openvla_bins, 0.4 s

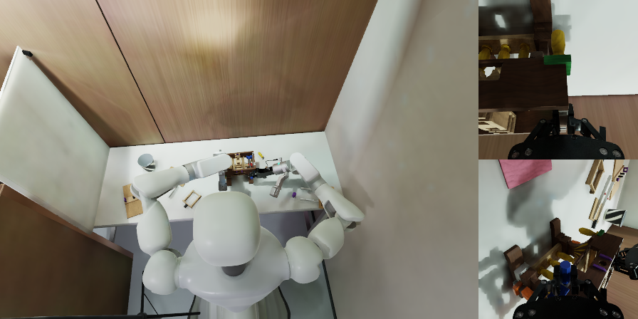R 70 85 1333, -81 25 53, -58 -38 -72, 13. L -89 17 1350, -3 2 100, -100 6 -3, 9. Camera 1298, -3 -52 -85

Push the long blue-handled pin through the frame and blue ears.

128 128 128 127 127 126 0 128 128 128 128 128 128 0
